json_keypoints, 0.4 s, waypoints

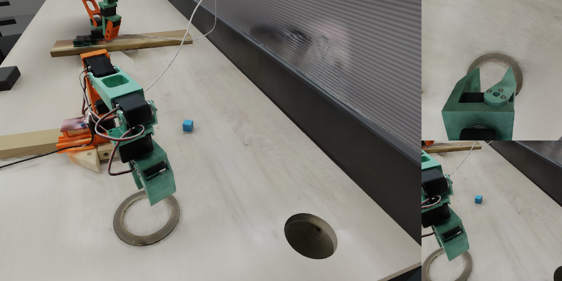R 78 -181 50, -1 3 -100, 43 -90 -3, 34. Camera 104 -459 356, 17 76 -63, 97 -22 -1
{"arm": {"points": [80.0, -184.3, 170.0, 66.8, -156.4, 51.0, 90.0, -204.8, 49.2]}}

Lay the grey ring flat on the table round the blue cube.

{"arm": {"points": [65.5, -221.8, 143.6, 59.8, -202.9, 22.2, 74.7, -254.2, 25.4]}}
